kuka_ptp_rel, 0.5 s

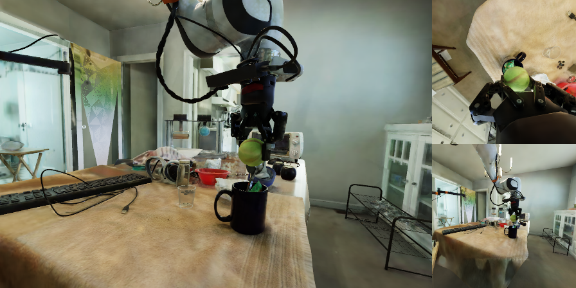R joints -5 17 1 -113 -1 129 -2, 601 -46 170, -1 0 -100, 4 100 0, 65. Camera 244 -309 233, 67 74 -9, 74 -67 4

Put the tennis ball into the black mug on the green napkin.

PTP_REL {A1 0.11, A2 2.74, A3 0.00, A4 -1.06, A5 -0.13, A6 3.73, A7 0.21}
GRIP(25.0)
